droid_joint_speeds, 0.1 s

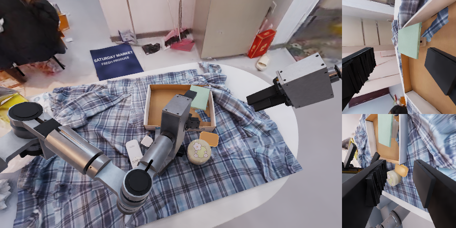R joints 56 12 -25 -95 132 51 26, 641 -255 138, 3 71 -71, -3 -71 -71, 36. L joints -21 82 11 -101 -1 93 -15, 653 -61 110, 82 -40 -41, -40 11 -91, 71. Base. Head 0 60. Camera 372 -2 537, 50 -1 -86, -1 -100 0

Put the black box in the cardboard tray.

[0.00, 0.00, 0.00, 0.00, 0.00, 0.00, 0.00, 0.49, -0.16, 0.22, -0.65, -0.46, -0.92, 0.70, 0.32, 0.00, 0.000, 0.000, 0.00, 0.00, 0.00]
